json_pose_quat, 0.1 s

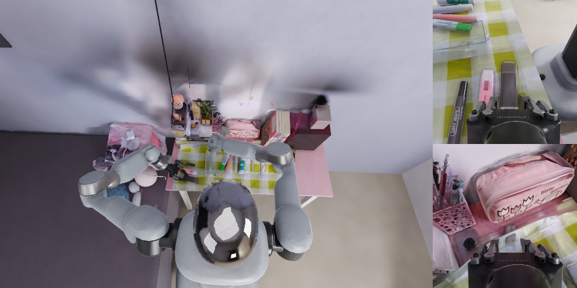R 629 -38 47, 49 -25 -84, -45 -89 0, 40. L 389 217 13, -12 -56 -82, -98 20 0, 41. Camera -94 15 1361, 47 2 -88, 4 -100 0
{"right": {"position": [0.629, -0.038, 0.047], "rotation": [0.069, 0.932, -0.221, 0.278], "gripper": 0.040}, "left": {"position": [0.389, 0.217, 0.013], "rotation": [0.234, 0.605, -0.738, 0.189], "gripper": 0.041}}

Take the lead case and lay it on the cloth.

{"right": {"position": [0.635, -0.044, 0.031], "rotation": [0.072, 0.929, -0.234, 0.276], "gripper": 0.039}, "left": {"gripper": 0.044}}
